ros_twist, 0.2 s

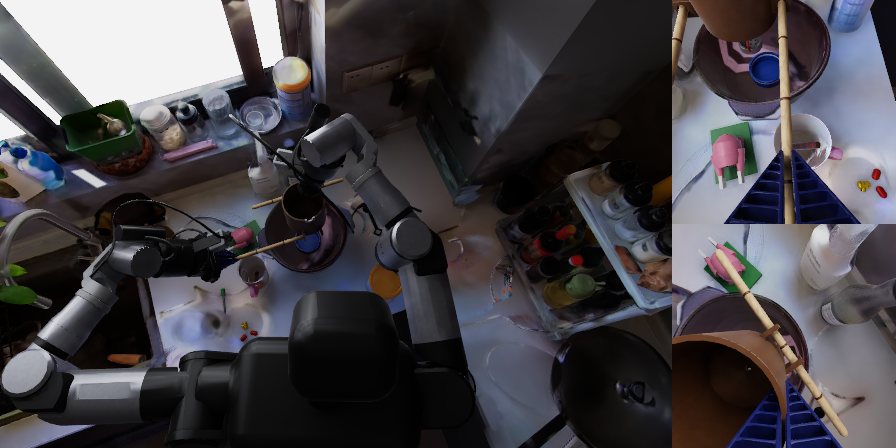R 503 56 249, 7 31 -95, 97 -25 -1, 5. L 318 242 199, 23 -63 -74, -94 -34 0, 9. Camera 31 -7 1263, 34 -1 -94, 0 -100 2

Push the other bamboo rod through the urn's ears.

right_twist: {linear: {x: 0.002, y: -0.001, z: 0.001}, angular: {x: 0.00, y: 0.00, z: 0.00}}
right_gripper: {position: 0.000}
left_twist: {linear: {x: 0.019, y: -0.057, z: -0.002}, angular: {x: 0.00, y: 0.00, z: 0.00}}
left_gripper: {position: 0.000}
